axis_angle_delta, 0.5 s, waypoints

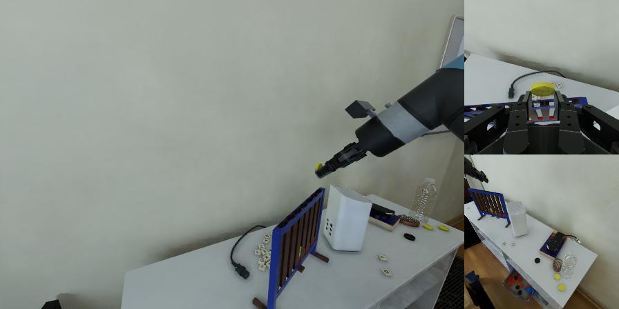R 432 150 336, 62 27 -74, 37 -93 -4, 29. Camera 111 525 503, 90 -34 -28, -36 -93 0

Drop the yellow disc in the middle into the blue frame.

position: -0.5 1.8 -5.7; rotation: -0.26 -0.59 0.76 4.7; gripper: 0.0
